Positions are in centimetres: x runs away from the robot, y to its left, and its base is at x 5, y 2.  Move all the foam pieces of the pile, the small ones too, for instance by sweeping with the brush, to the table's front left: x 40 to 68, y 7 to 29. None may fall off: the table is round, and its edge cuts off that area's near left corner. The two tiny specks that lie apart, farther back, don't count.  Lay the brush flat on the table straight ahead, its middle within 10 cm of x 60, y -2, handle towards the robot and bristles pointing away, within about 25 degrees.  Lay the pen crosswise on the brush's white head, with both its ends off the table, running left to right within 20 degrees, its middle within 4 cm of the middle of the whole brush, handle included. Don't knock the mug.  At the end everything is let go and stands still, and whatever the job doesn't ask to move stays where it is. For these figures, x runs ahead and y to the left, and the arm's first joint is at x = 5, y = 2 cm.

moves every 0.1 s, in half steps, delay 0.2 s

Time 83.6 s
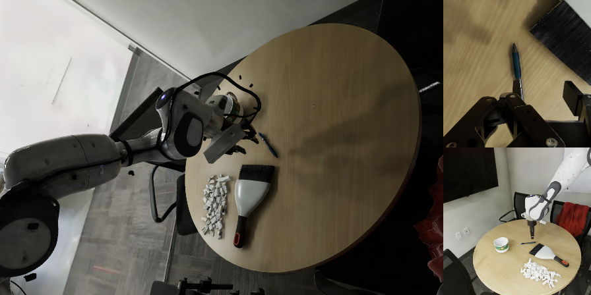C540 R381667364501600500406501465052e358527275

R493594539498488504500
R488568525498490504500
R486538522501492503500
R486518520501492503500
R486510516501492503500
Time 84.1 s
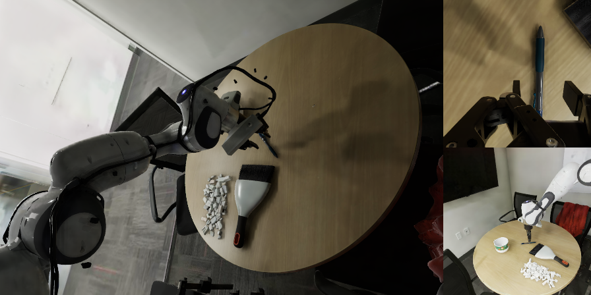C540 R384679372501600499409501458052e361542280

R483512512499492502500
R485514509499494502500
R489514504
R495510502
R497504501
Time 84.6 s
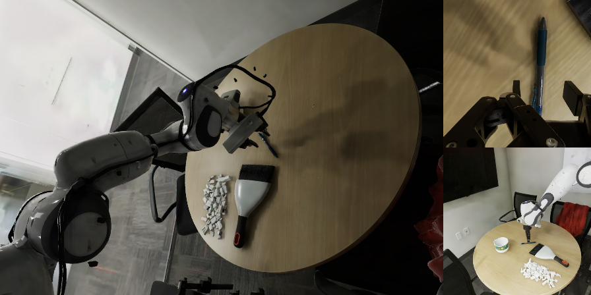C540 R383680374500600500411500455052e361544281

hold
hold
R501496498
R501498498
R500498496
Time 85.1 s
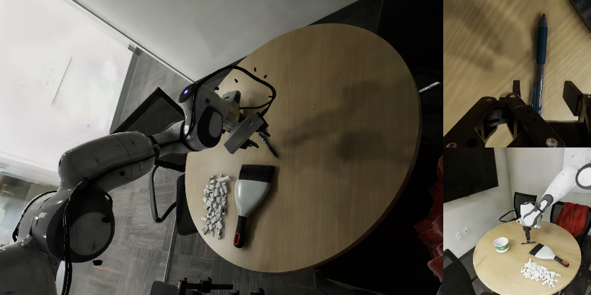C540 R382681374500600500411500454052e360546281

R500498496
R500498496
R500498496
R500498496
R502498496
R502498496
R500498496
R499498497
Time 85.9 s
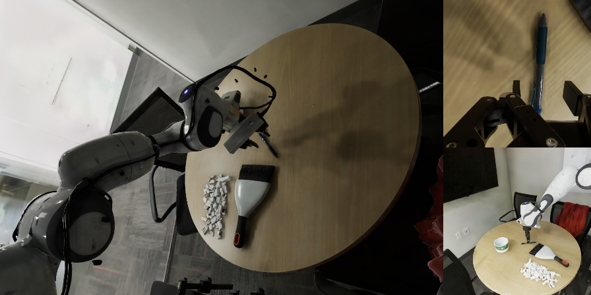C540 R382681374500600500411500455052e360546281

R499498497
R499498497
R500502496499502502478
R502508492499504502478
R503510493500504500482
R503516493500504500493
R503518493
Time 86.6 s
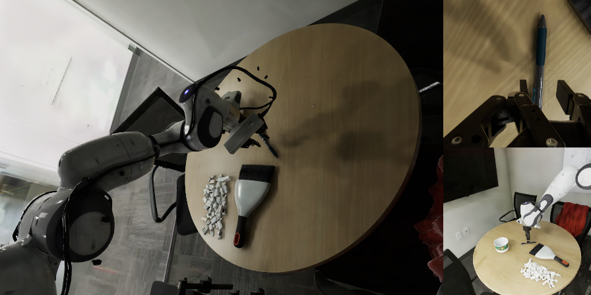C540 R382682374500600500411500455033e360546281

R503518497
R502522501
R502526505
R501526507
R500526509
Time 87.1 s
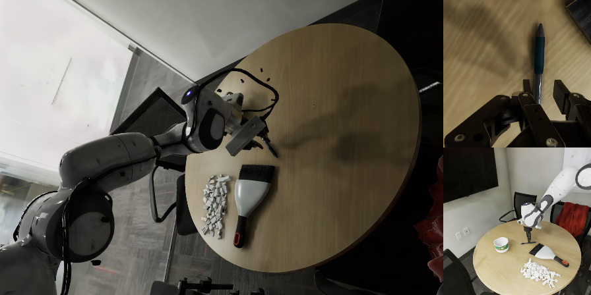C540 R383683371500600498410499456030e360546281

R501524512
R502524514
R503524517
R505524518505502498500
R504524520507502499500
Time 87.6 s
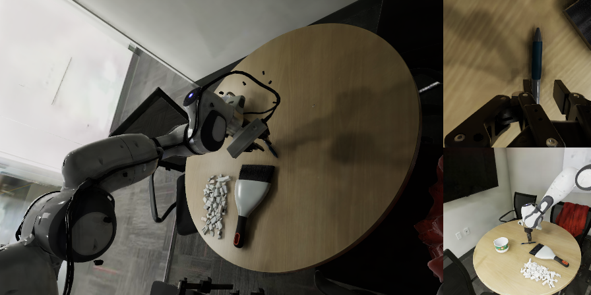C540 R382685370499600497410498456030e360547281

R506524520507502499500
R505524522507502499500
R505522522507502499500
R506520525507502499500
R506518525507502499500
